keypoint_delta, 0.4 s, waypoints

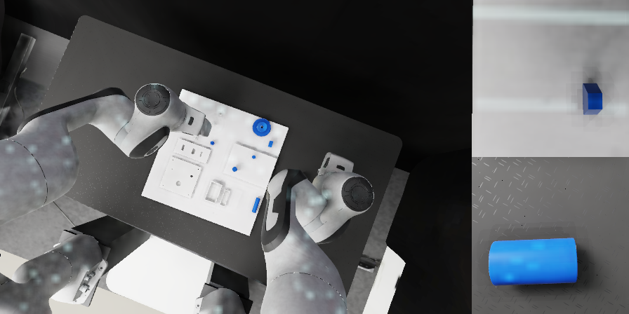R 239 820 -51, -1 100 -1, 38 1 92, 77. L -172 829 145, 0 100 1, 94 0 -34, 14. Camera 910, 0 100 5, 100 0 0

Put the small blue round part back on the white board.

R494493491502501495499500506 L575503485488500503514500493
